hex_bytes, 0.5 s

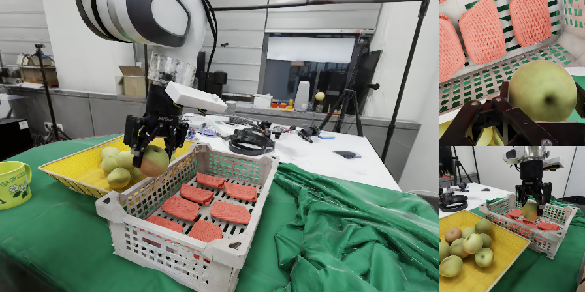R -135 200 423, -21 97 -13, -59 -23 -77, 70. Camera 357, 2 34 94, 100 -5 0

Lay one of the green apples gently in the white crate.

9CF89B9D277C7B6850A81
